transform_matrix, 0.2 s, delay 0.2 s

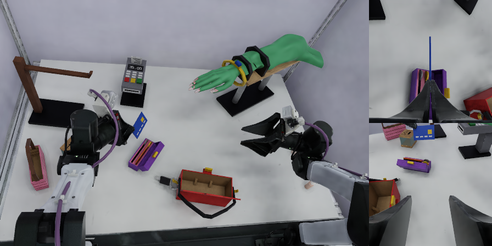R 300 -167 205, 31 95 3, 95 -31 -1, 50. L 354 186 164, 76 -60 -26, -45 -77 46, 2. Camera -118 200 859, 56 -21 -80, -11 -98 18
right matrix: 0.004 0.952 0.307 0.300 -0.032 -0.307 0.951 -0.167 0.999 -0.013 0.029 0.205; gripper: 0.050
left matrix: 0.475 -0.447 0.758 0.354 0.231 -0.767 -0.598 0.186 0.849 0.460 -0.261 0.164; gripper: 0.002

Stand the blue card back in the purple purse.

right matrix: 0.006 0.952 0.307 0.300 -0.032 -0.307 0.951 -0.167 0.999 -0.016 0.028 0.205
left matrix: 0.425 -0.507 0.750 0.318 -0.125 -0.853 -0.507 0.178 0.897 0.122 -0.426 0.137; gripper: 0.000
